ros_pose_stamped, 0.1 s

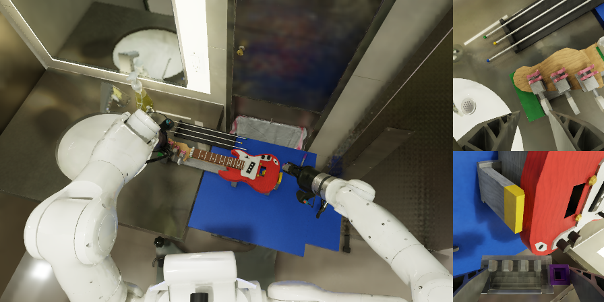R 432 -290 129, 61 40 -68, 15 79 59, 58. L 524 166 171, 37 -3 -93, -65 -72 -24, 28. Camera 40 -39 1083, 44 -2 -90, -2 -100 1
right_pose: {position: {x: 0.4318, y: -0.2899, z: 0.1286}, orientation: {x: 0.171, y: 0.902, z: 0.275, w: 0.287}}
right_gripper: {position: 0.0579}
left_pose: {position: {x: 0.5238, y: 0.1665, z: 0.1707}, orientation: {x: -0.909, y: 0.372, z: -0.180, w: 0.060}}
left_gripper: {position: 0.0278}

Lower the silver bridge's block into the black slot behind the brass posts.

right_pose: {position: {x: 0.4389, y: -0.2822, z: 0.1401}, orientation: {x: 0.240, y: 0.890, z: 0.296, w: 0.251}}
right_gripper: {position: 0.0166}
left_gripper: {position: 0.0288}
